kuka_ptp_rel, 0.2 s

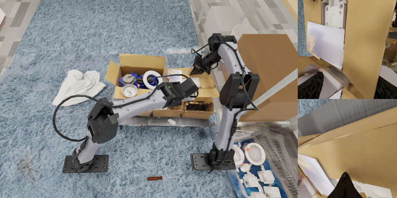R joints -2 130 123 -82 -29 20, 445 -236 128, 2 48 -88, -36 -82 -46, 0. L joints -63 123 109 -46 -29 32, 317 -120 147, 63 -16 -76, -77 -10 -62, 64. Camera -93 24 845, 47 -3 -88, -2 -100 2

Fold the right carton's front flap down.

R: PTP_REL {A1 0.03, A2 -0.10, A3 -0.10, A4 0.07, A5 0.10, A6 0.00}
L: PTP_REL {A1 0.75, A2 1.51, A3 3.98, A4 1.59, A5 -0.73, A6 1.53}
L: GRIP(55.5)
